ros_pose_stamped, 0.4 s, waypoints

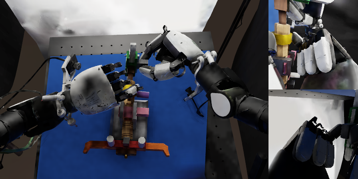R 550 -13 87, 3 100 -4, -100 3 0, 11, tips 47 92 64, 49 54 69, 27 75 4, 40 74 -11, 54 71 -26. L 476 27 96, -2 -70 -71, -4 -71 70, 31, tips 30 -103 72, 29 -48 75, 13 -73 13, 26 -76 -3, 41 -77 -15. Camera 174 17 684, 46 -1 -89, -2 -100 0
right_pose: {position: {x: 0.5503, y: -0.0131, z: 0.0875}, orientation: {x: -0.500, y: 0.518, z: 0.482, w: 0.499}}
right_gripper: {position: 0.0111}
right_thumb: {thumb_x: 0.0466, thumb_y: 0.0919, thumb_z: 0.0641}
right_index: {index_x: 0.0486, index_y: 0.0540, index_z: 0.0692}
right_middle: {middle_x: 0.0272, middle_y: 0.0747, middle_z: 0.0036}
right_ring: {ring_x: 0.0403, ring_y: 0.0744, ring_z: -0.0108}
right_little: {little_x: 0.0539, little_y: 0.0711, little_z: -0.0257}
left_pose: {position: {x: 0.4759, y: 0.0267, z: 0.0960}, orientation: {x: 0.925, y: -0.024, z: -0.001, w: 0.380}}
left_gripper: {position: 0.0313}
left_thumb: {thumb_x: 0.0297, thumb_y: -0.1032, thumb_z: 0.0716}
left_index: {index_x: 0.0286, index_y: -0.0475, index_z: 0.0749}
left_middle: {middle_x: 0.0133, middle_y: -0.0730, middle_z: 0.0135}
left_ring: {ring_x: 0.0263, ring_y: -0.0761, ring_z: -0.0026}
left_little: {little_x: 0.0414, little_y: -0.0768, little_z: -0.0146}

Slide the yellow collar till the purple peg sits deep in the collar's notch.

right_pose: {position: {x: 0.5502, y: -0.0133, z: 0.0870}, orientation: {x: -0.498, y: 0.519, z: 0.483, w: 0.500}}
right_gripper: {position: 0.0000}
right_index: {index_x: 0.0486, index_y: 0.0539, index_z: 0.0692}
left_pose: {position: {x: 0.4706, y: 0.0264, z: 0.0942}, orientation: {x: 0.924, y: -0.035, z: -0.010, w: 0.380}}
left_gripper: {position: 0.0232}
left_thumb: {thumb_x: 0.0295, thumb_y: -0.1041, thumb_z: 0.0718}
left_index: {index_x: 0.0286, index_y: -0.0472, index_z: 0.0751}
left_middle: {middle_x: 0.0132, middle_y: -0.0730, middle_z: 0.0134}
